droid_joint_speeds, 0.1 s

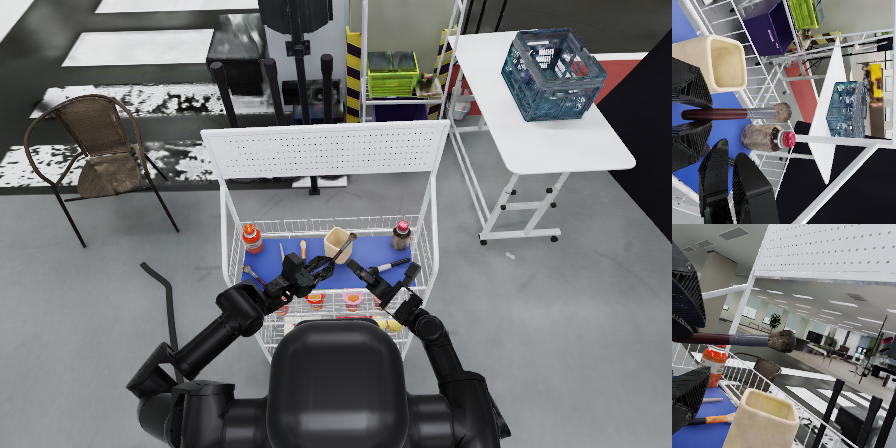R joints 3 -18 13 -100 -86 29 8, 511 -37 185, 71 70 -1, 23 -25 -94, 49. L joints -19 44 -42 -116 47 29 3, 515 19 182, 65 -66 -37, -71 -70 0, 11. Camera -97 -11 1277, 57 1 -82, -2 -100 -2

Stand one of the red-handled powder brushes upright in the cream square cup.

[-0.27, 0.22, 0.12, 0.31, 0.20, -0.09, 0.01, 0.66, 0.00, 0.00, 0.00, 0.00, 0.00, 0.00, 0.00, 1.00]
